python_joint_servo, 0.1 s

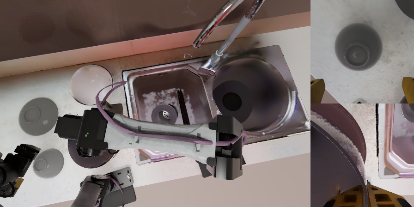R joints 66 111 101 -77 -3 75, 148 120 150, -3 7 -100, -17 -98 -6, 3. L joints 55 77 60 -64 1 5, 143 433 136, 10 12 -99, 77 -64 0, 86. Camera 98 3 699, 22 -7 -97, -29 -96 0
right.servo_j([1.147, 1.942, 1.761, -1.341, -0.056, 1.316])
right.gripper.move(0.003)
left.servo_j([0.961, 1.345, 1.054, -1.125, 0.012, 0.088])
left.gripper.move(0.086)

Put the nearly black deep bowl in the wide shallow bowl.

right.servo_j([1.150, 1.916, 1.676, -1.220, -0.039, 1.326])
right.gripper.move(0.000)
left.gripper.move(0.085)
